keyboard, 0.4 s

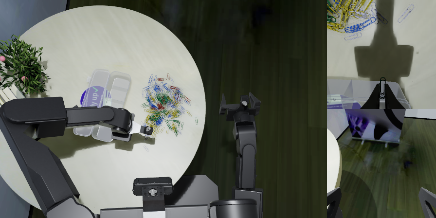R 276 1316 384, -5 39 92, 100 -1 6, 100. L -145 1328 251, -1 100 -2, -19 -2 -98, 6. Camera 1409, 0 97 25, 100 0 0

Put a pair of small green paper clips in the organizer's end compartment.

R> x1 L> a11 r1 s2 e3 x4
